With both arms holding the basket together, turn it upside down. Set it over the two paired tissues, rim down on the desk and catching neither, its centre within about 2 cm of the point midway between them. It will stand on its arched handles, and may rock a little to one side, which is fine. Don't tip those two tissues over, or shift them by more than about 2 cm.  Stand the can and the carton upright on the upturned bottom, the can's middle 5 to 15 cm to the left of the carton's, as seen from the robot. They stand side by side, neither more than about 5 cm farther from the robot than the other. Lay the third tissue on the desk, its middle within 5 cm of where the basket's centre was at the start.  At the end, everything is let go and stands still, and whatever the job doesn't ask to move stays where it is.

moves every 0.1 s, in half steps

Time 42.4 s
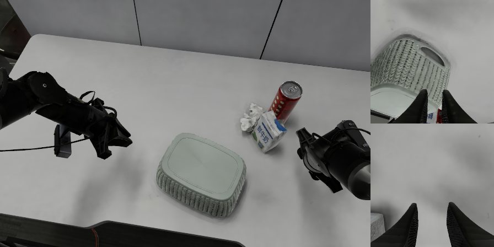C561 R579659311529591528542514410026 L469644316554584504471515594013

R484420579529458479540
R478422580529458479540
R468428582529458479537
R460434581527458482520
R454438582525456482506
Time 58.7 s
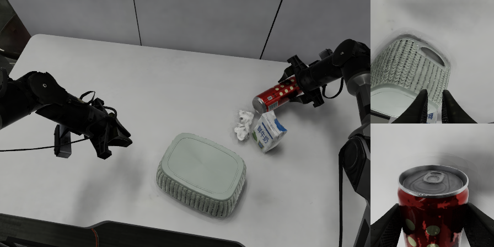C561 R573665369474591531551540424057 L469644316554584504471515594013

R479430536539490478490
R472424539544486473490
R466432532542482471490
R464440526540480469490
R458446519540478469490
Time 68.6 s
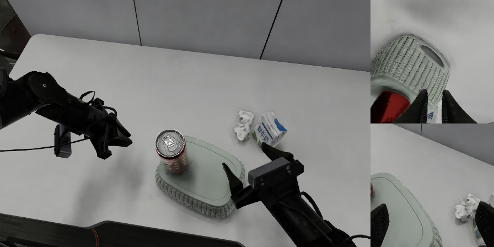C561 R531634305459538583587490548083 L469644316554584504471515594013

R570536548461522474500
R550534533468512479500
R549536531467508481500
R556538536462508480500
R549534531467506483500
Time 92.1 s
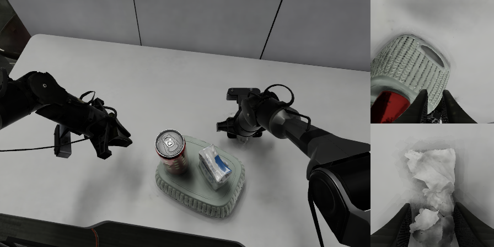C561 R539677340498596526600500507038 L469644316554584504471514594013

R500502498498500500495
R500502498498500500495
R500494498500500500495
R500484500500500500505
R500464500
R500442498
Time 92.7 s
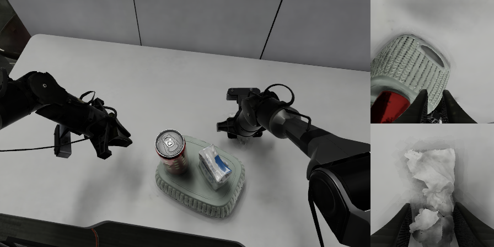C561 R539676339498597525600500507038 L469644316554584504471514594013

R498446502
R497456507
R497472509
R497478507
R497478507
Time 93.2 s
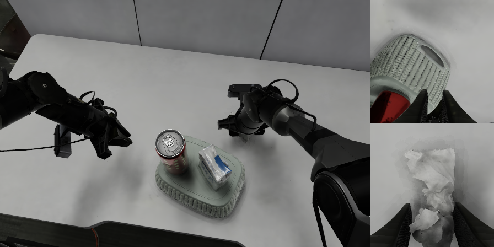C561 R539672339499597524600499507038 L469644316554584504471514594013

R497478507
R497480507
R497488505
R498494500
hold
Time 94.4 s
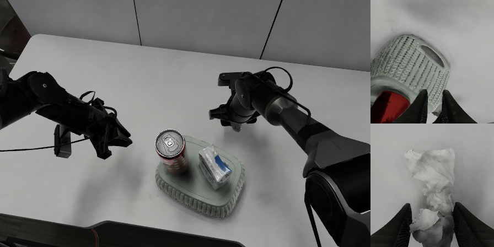C561 R531666344495597525599501515038 L469644316554584504471514594013

R436506508492478501500
R429506511492476503500
R417502515493474505500
R434504508495480505500
R434508502495480507500
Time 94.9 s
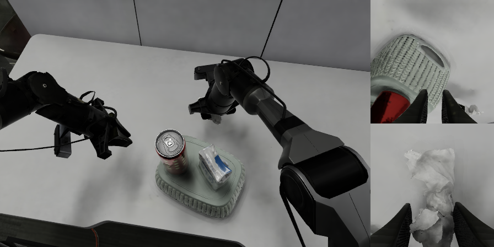C561 R517665347488597521596506529038 L469644316554584504471514594013

R427512499495478509500
R413512501494474513500
R433512496495480509500
R435520486492482511500
R438526479490486514500
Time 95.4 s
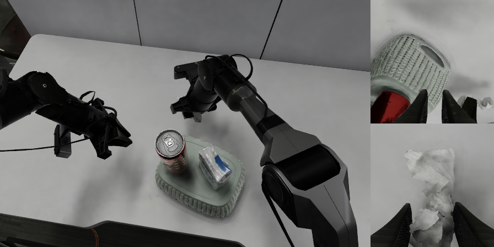C561 R503665347477596516590514541038 L469644316554584504471514594013

R438528477490486516500
R444526478492488513500
R453522483494490511500
R468516491495494507500
R481522495497496505500
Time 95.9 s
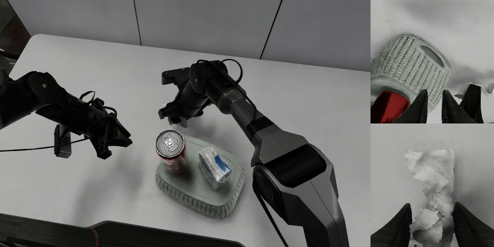C561 R495668344469594510586524545038 L469644316554584504471514594013

R491528495
R495532497
R496534499
R498538498
R498538498
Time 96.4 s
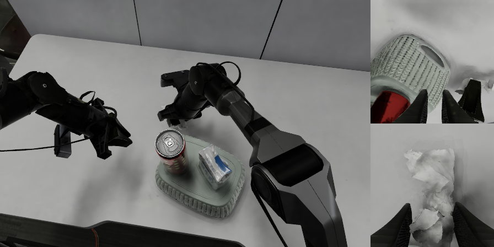C561 R494671344468594509585525546038 L469644316554584504471514594013

R498536498
R498530498
R500524498
R500520498
R500520498
R500520498
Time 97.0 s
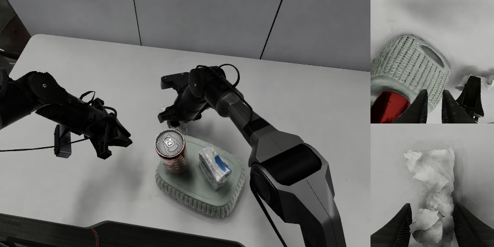C561 R494672344468594509585525546038 L469644316554584504471514594013

R500518498
R500516498
R500510498
R498504498
hold
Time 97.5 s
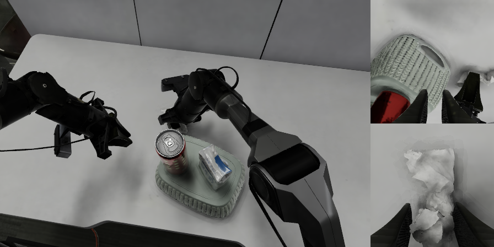C561 R494675344468594509586525546038 L469644316554584504471514594013

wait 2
R500506500
R498510500
R500510500500500500528
R500506498500500500528
R500502498500500500517
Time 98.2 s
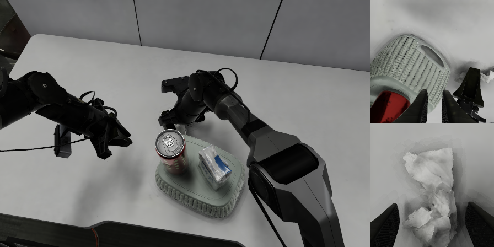C561 R494676344468594509586525545064 L469644316554584504471514594013

hold
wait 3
R502478500
R504458499
R510426496
R515398496
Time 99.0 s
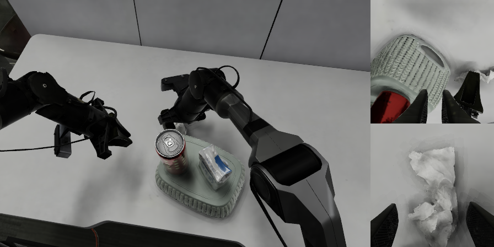C561 R494673343468594508585525546065 L469644316554584504471514594013

R531384489502504500500
R546384483504508497500
R562394468503512495500
R579406459501514494500
R593414449501518494500
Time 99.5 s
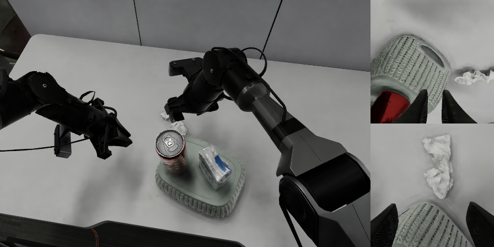C561 R501649336468594512587525543065 L469644316554584504471514594013

R600418442501520494500
R593430445503520495500
R584440452506520497500
R576448458508520499500
R556464473506516499500
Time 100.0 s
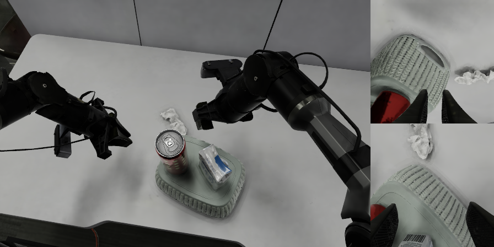C561 R517636325470594517591523534065 L469644316554584504471514594013

R557466475508516499500
R562464468510518498500
R571460463510520500500
R557466475510516500500
R556468473510518500500
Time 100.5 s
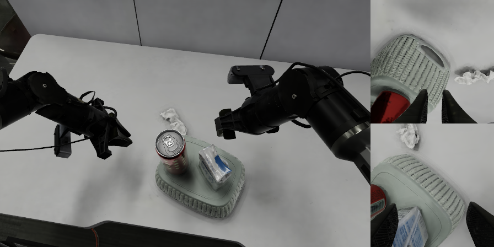C561 R527630317471593524594523526065 L469644316554584504471514594013

R563468466512520500500
R572464458514522500500
R556472473512518500500
R556474471512518500500
R563472466514520500500
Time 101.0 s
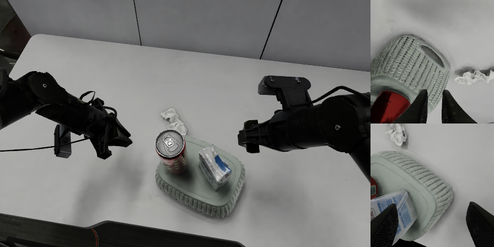C561 R537624309473590534596522518065 L469644316554584504471514594013

R568470459516522498500
R556474471514518498500
R549480476514516498500
R545482479514514498500
R543484479512514496500
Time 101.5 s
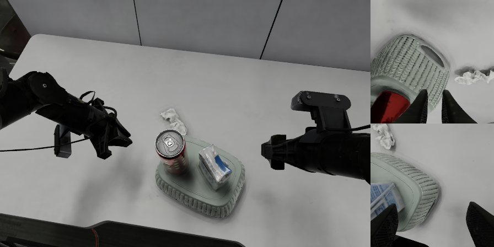C561 R546620302476586544597521511065 L469644316554584504471514594013

R538484482512514496500
R534488487510512496500
R529490489508510497500
R527490492506510497500
R525490492506508497500
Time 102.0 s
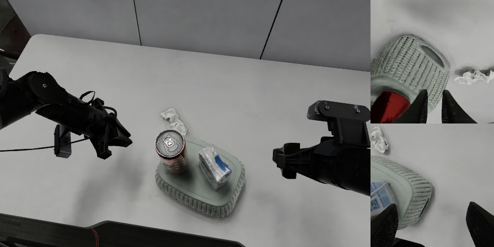C561 R550618298479584549598520507065 L469644316554584504471514594013

R525490492506508497500
R525492492506508497500
R521494495506508497500
R518496497504506497500
R514496502
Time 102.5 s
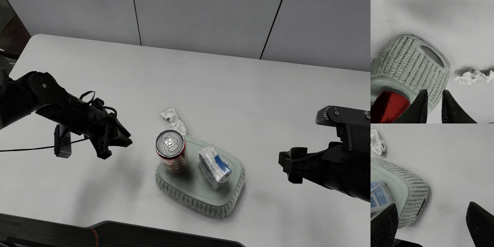C561 R552617297481583552598519505065 L469644316554584504471514594013

R512496502
R510496502
R510496502
R510496502
R507498503
hold
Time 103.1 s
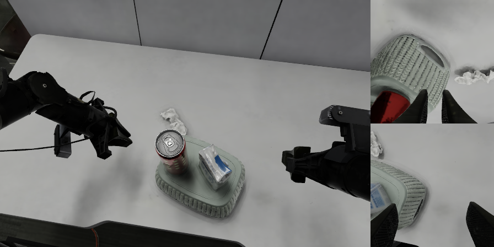C561 R554617297482583553598519504065 L469644316554584504471514594013

hold
hold
hold
hold
hold
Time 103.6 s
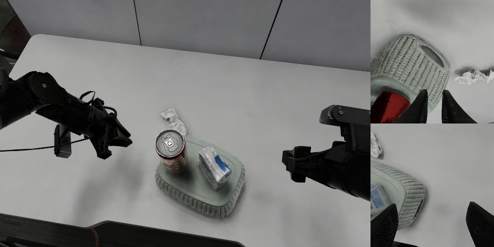C561 R554617297482583553598518504065 L469644316554584504471514594013

hold
hold
hold
hold
hold
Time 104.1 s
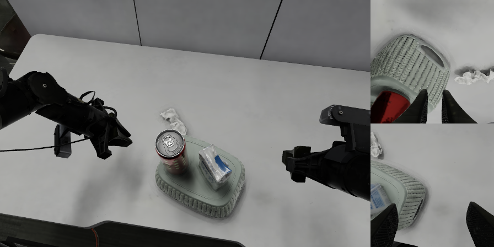C561 R554617297482583553598518504065 L469644316554584504471514594013

hold
hold
hold
hold
hold
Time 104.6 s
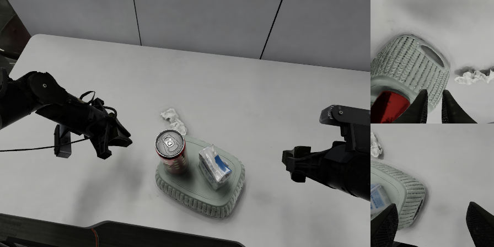C561 R554617297482583553598518504065 L469644316554584504471514594013

done
